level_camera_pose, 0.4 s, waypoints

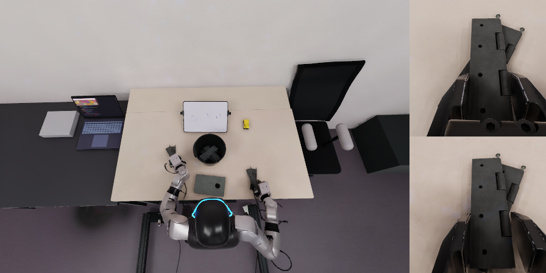R 278 1064 171, -26 54 80, 95 1 30, 37. L -200 1064 320, -44 54 72, 85 1 53, 37. Camera 1081, -1 92 40, 100 1 0
R569766293474554580595501530037 L450766330456554572585501553037

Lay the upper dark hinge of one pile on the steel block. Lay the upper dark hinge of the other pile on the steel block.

R570758293474554580595501530019 L450757330456554572585500553019
